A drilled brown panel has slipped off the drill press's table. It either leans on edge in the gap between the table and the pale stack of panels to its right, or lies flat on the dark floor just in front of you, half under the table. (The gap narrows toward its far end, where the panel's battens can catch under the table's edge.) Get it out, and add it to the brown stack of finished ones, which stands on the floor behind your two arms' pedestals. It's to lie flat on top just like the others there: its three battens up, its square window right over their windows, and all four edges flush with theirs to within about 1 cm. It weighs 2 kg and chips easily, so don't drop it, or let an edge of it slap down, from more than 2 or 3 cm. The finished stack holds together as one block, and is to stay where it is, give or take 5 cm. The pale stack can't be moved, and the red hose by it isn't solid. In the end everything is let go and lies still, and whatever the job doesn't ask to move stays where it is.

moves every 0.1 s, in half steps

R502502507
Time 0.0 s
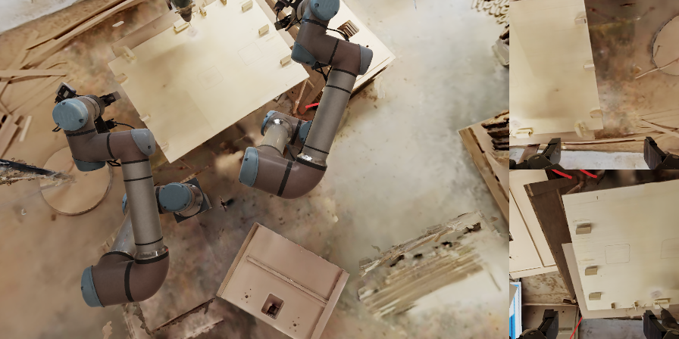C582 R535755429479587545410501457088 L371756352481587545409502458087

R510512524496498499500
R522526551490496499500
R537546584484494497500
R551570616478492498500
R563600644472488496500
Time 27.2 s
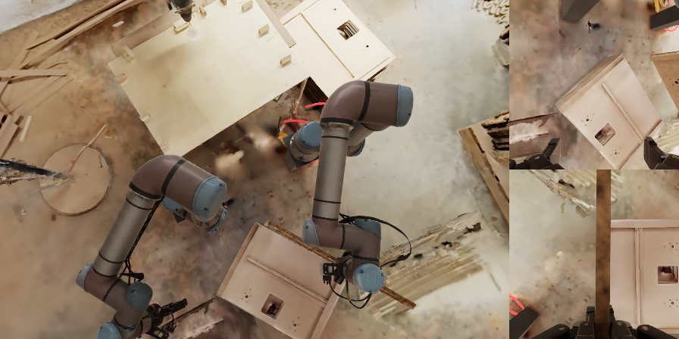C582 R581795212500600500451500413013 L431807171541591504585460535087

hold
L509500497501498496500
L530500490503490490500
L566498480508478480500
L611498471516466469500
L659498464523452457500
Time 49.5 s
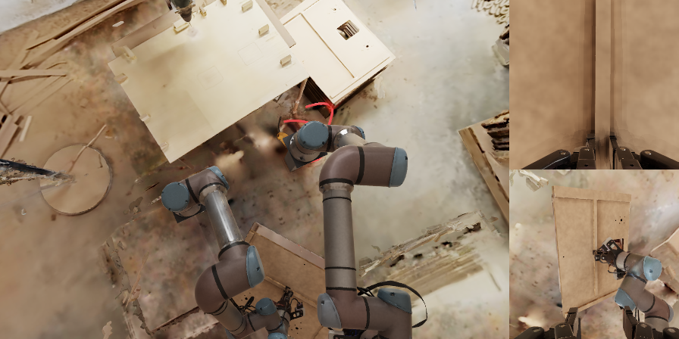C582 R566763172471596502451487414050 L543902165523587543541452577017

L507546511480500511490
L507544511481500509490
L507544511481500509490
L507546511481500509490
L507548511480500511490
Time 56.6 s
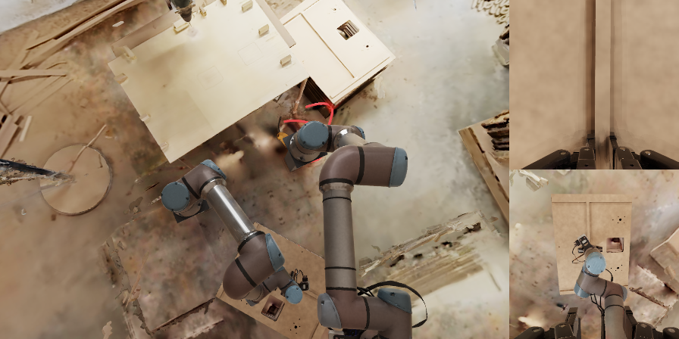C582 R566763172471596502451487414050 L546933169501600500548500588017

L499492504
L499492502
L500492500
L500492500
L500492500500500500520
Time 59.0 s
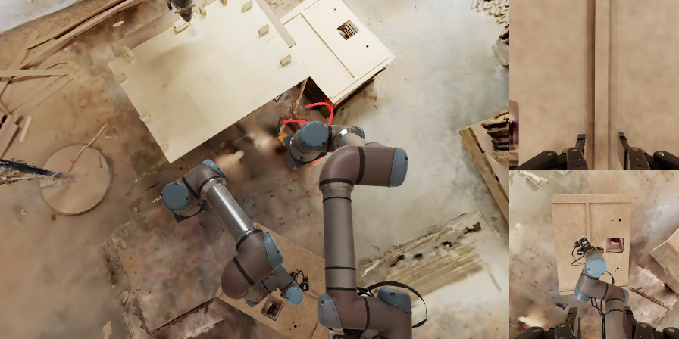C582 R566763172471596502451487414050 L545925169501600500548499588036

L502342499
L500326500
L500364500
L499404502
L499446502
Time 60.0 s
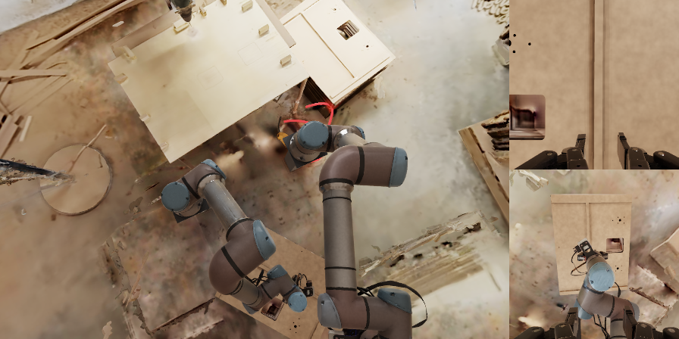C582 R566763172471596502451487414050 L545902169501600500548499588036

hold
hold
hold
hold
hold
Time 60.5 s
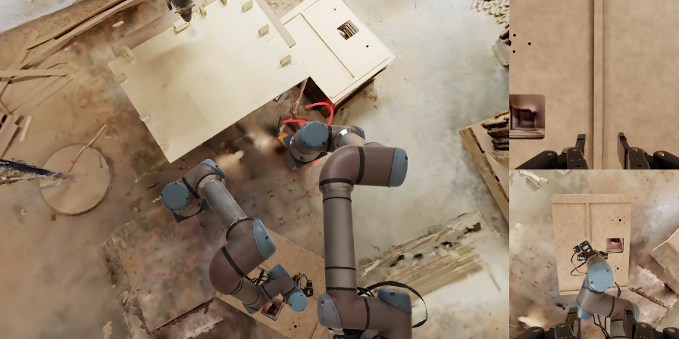C582 R566763172471596502451487414050 L546902169501600500548499588036

hold
hold
hold
hold
hold
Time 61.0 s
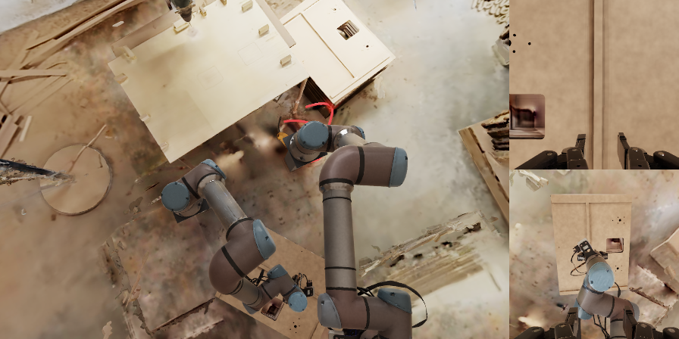C582 R566763172471596502451487414050 L546902169501600500548499588036

done
